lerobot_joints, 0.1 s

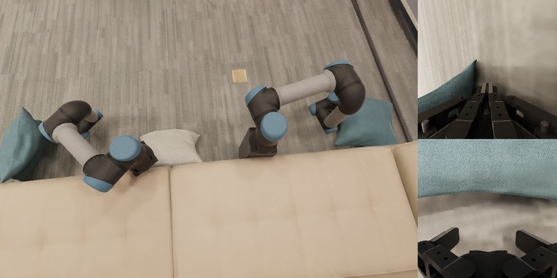R joints -340 -2 80 -192 -103 24, 199 -990 45, -15 -42 -90, -95 30 2, 85. L joints -79 13 54 -199 -64 63, 421 1031 34, 15 73 -67, -13 -66 -74, 1. Camera -294 10 1534, 30 -5 -95, -15 -99 0
{"right_j1.pos": -340.2, "right_j2.pos": -2.1, "right_j3.pos": 80.5, "right_j4.pos": -191.8, "right_j5.pos": -102.7, "right_j6.pos": 24.3, "right_grip.pos": 100, "left_j1.pos": -78.8, "left_j2.pos": 13.4, "left_j3.pos": 53.9, "left_j4.pos": -198.8, "left_j5.pos": -63.8, "left_j6.pos": 63.2, "left_grip.pos": 1}

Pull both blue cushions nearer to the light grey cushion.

{"right_j1.pos": -339.8, "right_j2.pos": -2.7, "right_j3.pos": 81.8, "right_j4.pos": -192.2, "right_j5.pos": -102.8, "right_j6.pos": 24.7, "right_grip.pos": 100, "left_j1.pos": -78.8, "left_j2.pos": 13.4, "left_j3.pos": 53.9, "left_j4.pos": -198.9, "left_j5.pos": -63.8, "left_j6.pos": 63.2, "left_grip.pos": 0}
